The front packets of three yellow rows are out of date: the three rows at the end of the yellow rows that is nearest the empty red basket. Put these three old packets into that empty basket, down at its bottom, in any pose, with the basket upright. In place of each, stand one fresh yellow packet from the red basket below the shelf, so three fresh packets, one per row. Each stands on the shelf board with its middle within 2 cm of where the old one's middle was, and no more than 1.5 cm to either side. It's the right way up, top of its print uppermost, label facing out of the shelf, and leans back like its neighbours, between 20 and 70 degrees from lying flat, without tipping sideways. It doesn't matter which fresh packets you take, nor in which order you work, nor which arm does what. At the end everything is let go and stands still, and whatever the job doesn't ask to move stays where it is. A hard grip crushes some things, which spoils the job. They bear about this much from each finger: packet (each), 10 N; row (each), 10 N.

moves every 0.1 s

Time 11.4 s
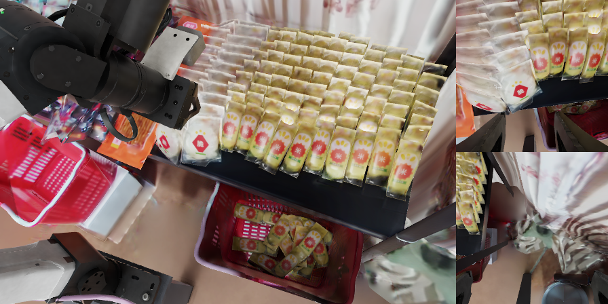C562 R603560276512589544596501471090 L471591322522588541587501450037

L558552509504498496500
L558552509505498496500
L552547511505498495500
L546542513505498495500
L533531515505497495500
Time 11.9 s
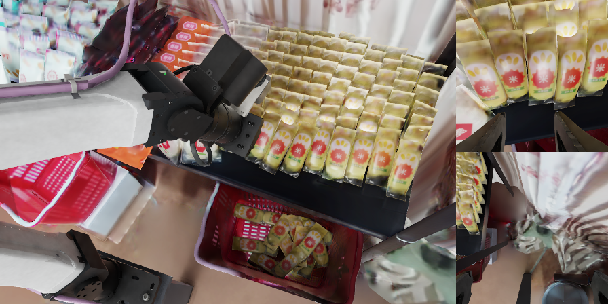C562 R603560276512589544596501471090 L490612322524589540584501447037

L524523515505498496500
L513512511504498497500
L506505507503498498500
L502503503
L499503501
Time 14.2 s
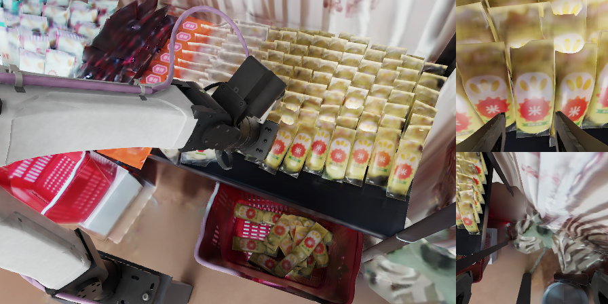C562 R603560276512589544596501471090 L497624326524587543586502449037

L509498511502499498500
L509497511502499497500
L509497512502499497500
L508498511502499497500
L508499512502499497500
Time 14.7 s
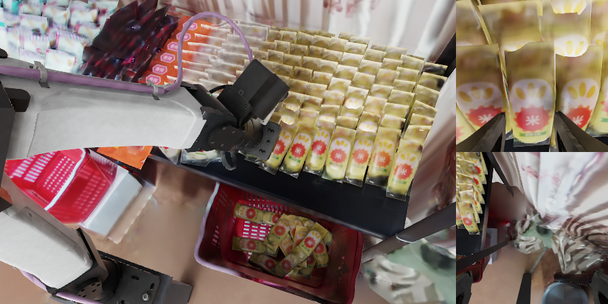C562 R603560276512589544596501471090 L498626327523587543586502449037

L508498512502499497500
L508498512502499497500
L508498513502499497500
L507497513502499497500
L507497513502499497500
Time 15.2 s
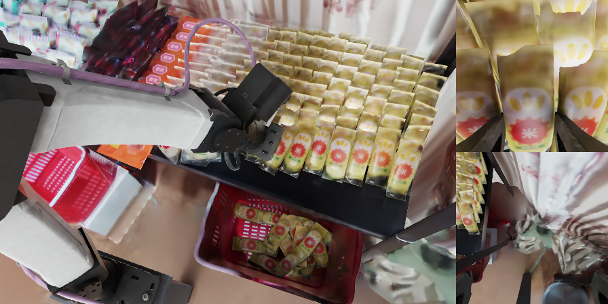C562 R603560276512589544596501471090 L499629328524587543586502449037

L506498513502499497500
L506496513
L505495511
L505493510
L505492510
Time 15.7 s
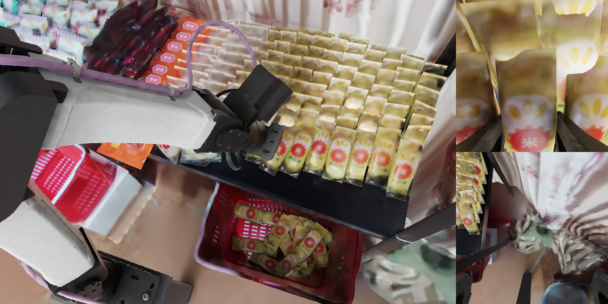C562 R603560276512589544596501471090 L499630329524587543586501450037

L504492510501500498495
L504492509501500498495
L503494507
L502498502
hold
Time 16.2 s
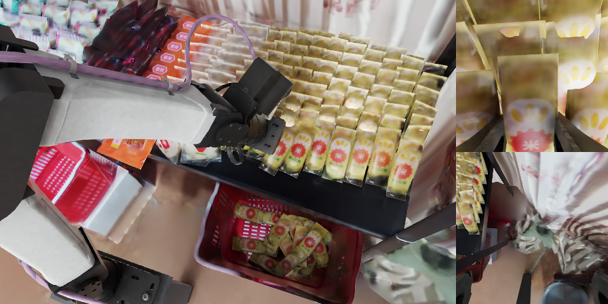C562 R603560276512589544596501471090 L500628331525586545587500451034

hold
hold
hold
hold
hold
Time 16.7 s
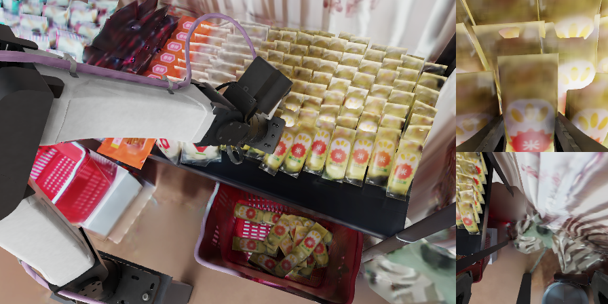C562 R603560276512589544596501471090 L500628331525586544587500450034

L499492497
L497483495
L495470491
L493457488
L483452487501498499500
L471456485500495500500
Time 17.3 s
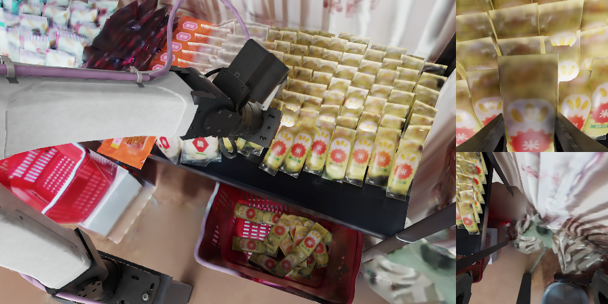C562 R603560276512589544596501471090 L498617330526585545587500450034

L445471482497490502500
L423483481494486504500
L405496480492482505500
L402500478491481505500
L405504477491482504500
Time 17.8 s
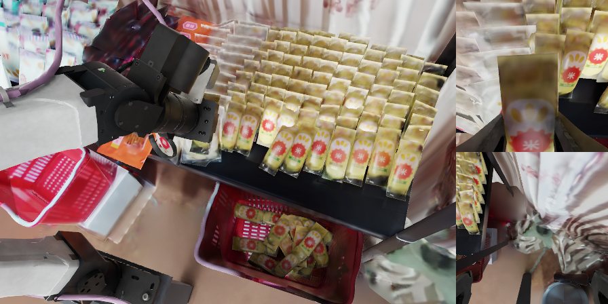C562 R603560276512589544596501471090 L469608327516587547595499469034

L406507476491484504500
L408511474491485503500
L411514473490487503500
L415518472490488502500
L419521473490489501500
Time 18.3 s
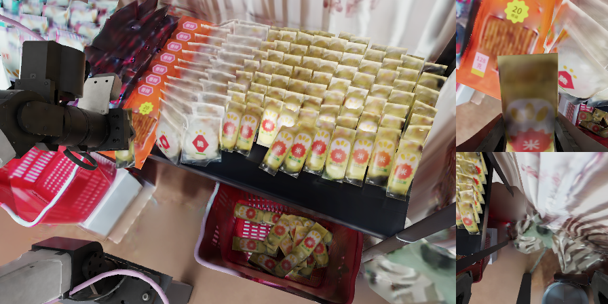C562 R603560276512589544596501471090 L428609323500590543600500501034

L424525474490491500500
L428526477491492499500
L435528483492494498500
L439528489494495498500
L440525499497495498500
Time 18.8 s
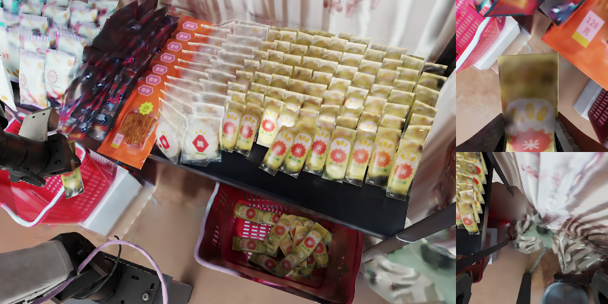C562 R603560276512589544596501471090 L396621314494596528597499524034

L435520507500494500500
L431518514501493501500
L430519516501493501500
L433522517500492501500
L435525516499491500500
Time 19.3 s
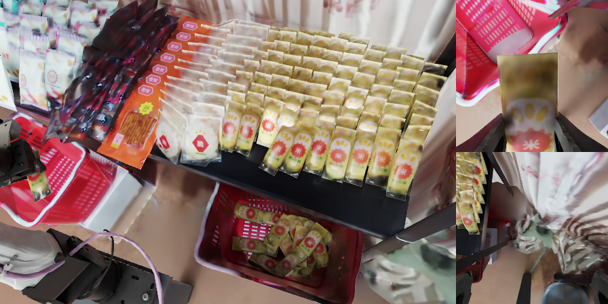C562 R603560276512589544596501471090 L367631318492597523593499538034

L442527514499490500500
L446528512498489499500
L460524508497490499500
L471520505497491499500
L487511500498493499500
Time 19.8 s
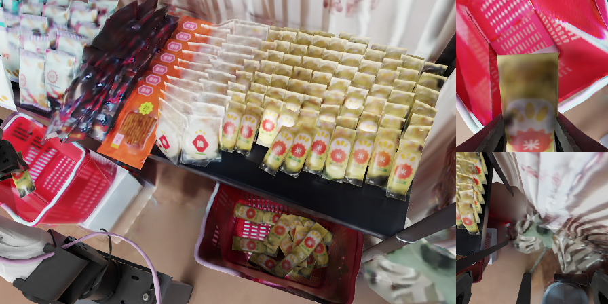C562 R603560276512589544596501471090 L347641324489597521588500547034

L497506497498495499500
L502502495498496498500
L503502496498497498500
L503502496498497498500
L504503495498497498500
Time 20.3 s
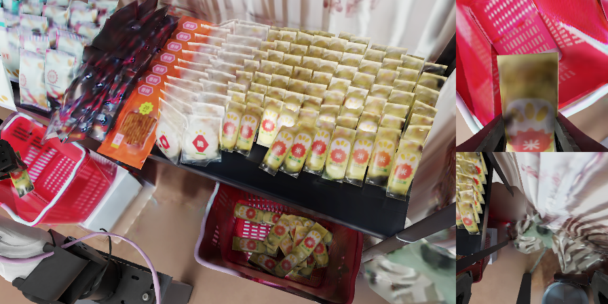C562 R603560276512589544596501471090 L346642324489597521587500549034

L505503495498497498500
L505503496498498498500
L504503496
L504502497
L503502498
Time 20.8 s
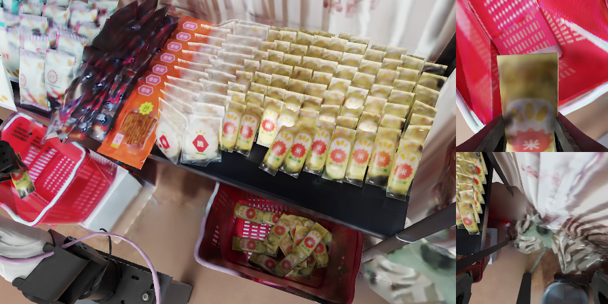C562 R603560276512589544596501471090 L346642323489598519586499551034

L502501499
L502501499
L502501500
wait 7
L495508505500506500500
L490515509500511500500
L483530516500520500500
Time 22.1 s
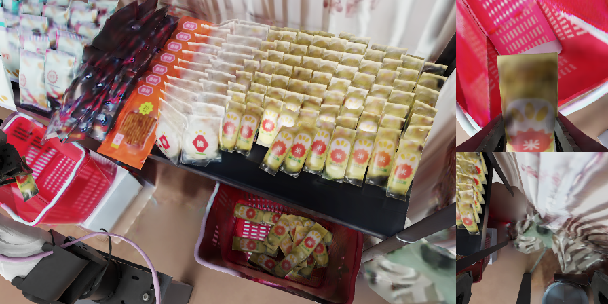C562 R603560276512589544596501471090 L346647323493598517588499547034

L476537522502527501500
L475548524503533502500
L477556523504536502500
L482562519505539502500
L486563517506540502500
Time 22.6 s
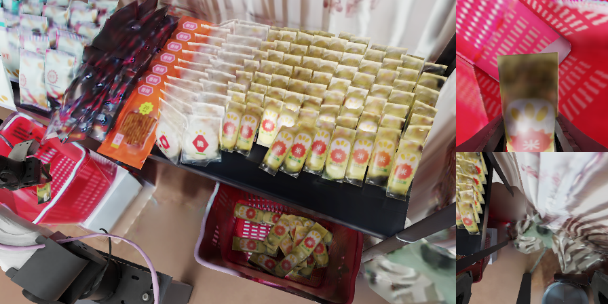C562 R603560276512589544596501471090 L341672328502599516599496511034

L490561515506540503500
L491558515507540503500
L493557514507539503500
L494558513507538502500
L497553512506532502500
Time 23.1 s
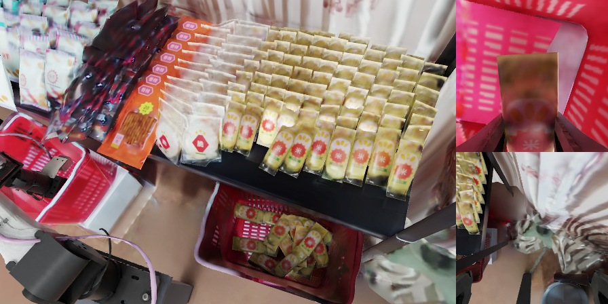C562 R603560276512589544596501471090 L339697330508598516595497470034

L499547511505528501500
L502534509504521500500
L501524509504516499500
L502510508503511498500
L502502507503507498500
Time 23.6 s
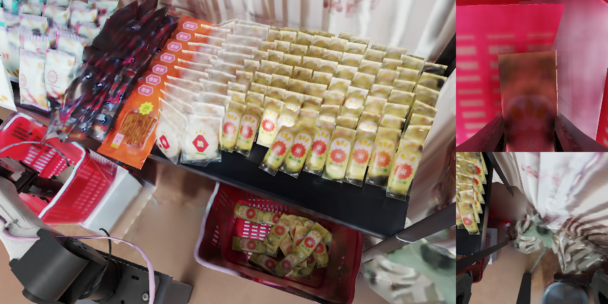C562 R603560276512589544596501471090 L339713331510598515586499449034

L502499506503505499510
L502499506503504499510
L502499506503503499506
L502499506503503499500
L502499505503502499500
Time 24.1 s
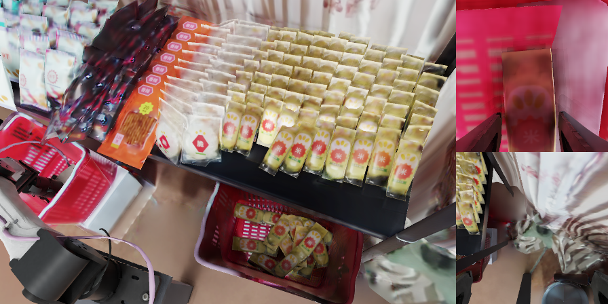C562 R603560276512589544596501471090 L339713332511598516585499447043

L501499505
L501499504
L500500503
hold
hold
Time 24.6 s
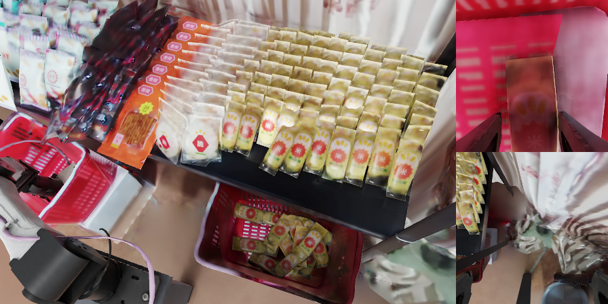C562 R603560276512589544596501471090 L339712333512598518584500446043

hold
hold
L500489498
L499478497
L498456495500500499500
L489432499502499501500
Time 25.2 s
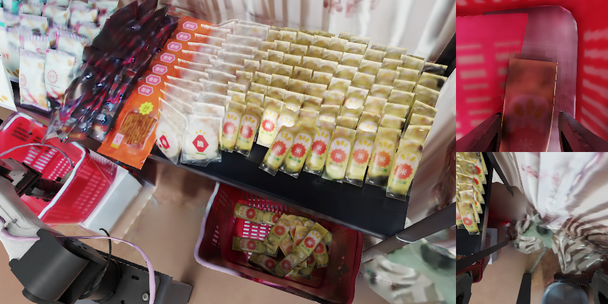C562 R603560276512589544596501471090 L344711329517598514584494446043

L479406505505499502500
L475392505508498502500
L482390499508497499500
L494394491507496496500
L509400486505497494500
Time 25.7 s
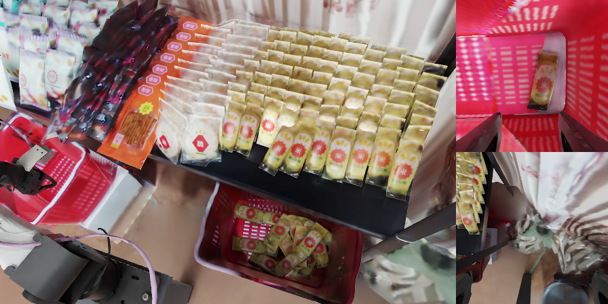C562 R603560276512589544596501471090 L338673331515596524585500447043

L520403485505497492500
L530409485505498492492
L535415485505497493492
L549424483505497494495
L560431482505496494500
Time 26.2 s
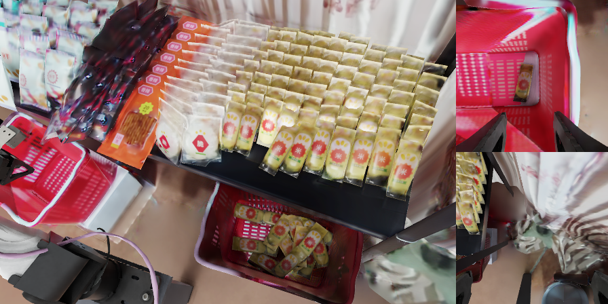C562 R603560276512589544596501471090 L350642326520593530586498448035

L571440483505496495500
L575447488506496497500
L580457492506496498500
L580464494506495498500
L577469497506494499500
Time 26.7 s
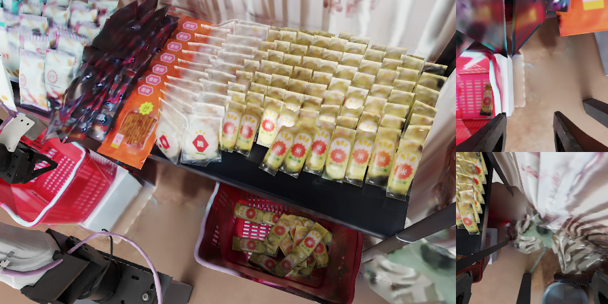C562 R603560276512589544596501471090 L383625320525591534585497448035

L574472500506493499500
L571476503506492499500
L569479505506491498500
L571481507506490497500
L573482509506488497500
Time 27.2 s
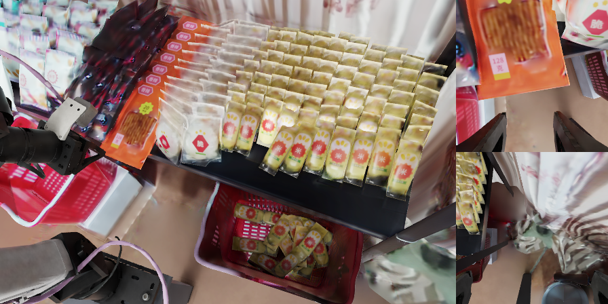C562 R603560276512589544596501471090 L417616321527588539583499445035

L575484511505487497500
L573486514505484498500
L570488519505482498500
L568489523507480498500
L567491529508479498500
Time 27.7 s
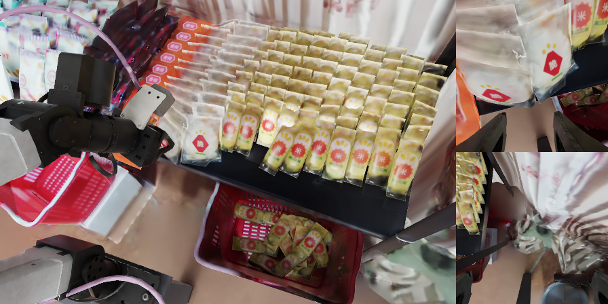C562 R603560276512589544596501471090 L454614321530588538581497442035

L569489537511479497500
L564490545514480496500
L558493546515481495500
L540497542514483494500
L528498537513486494500
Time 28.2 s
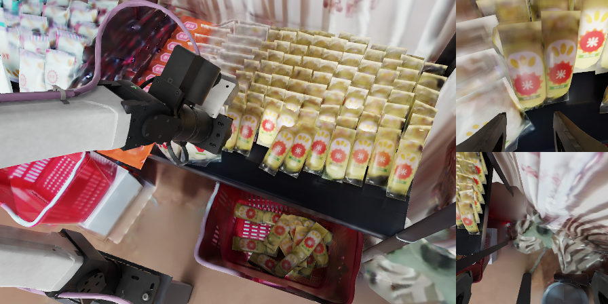C562 R603560276512589544596501471090 L478620328525587541586499449035

L514491529512488495500
L508485524511491495500
L504481520510493496500
L502482518509494496500
L501484516509494497500
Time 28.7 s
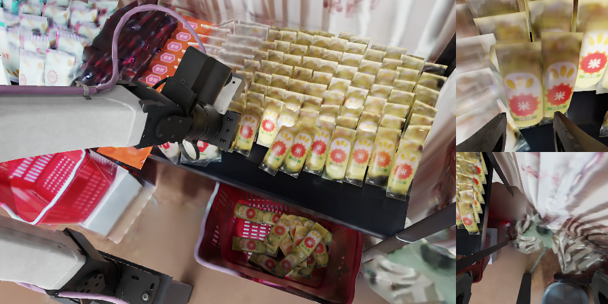C562 R603560276512589544596501471090 L481621332525585546589499454035

L501485515508494497500
L500486512507495498500
L501488508505497498500
L501491505504499498500
L501493502
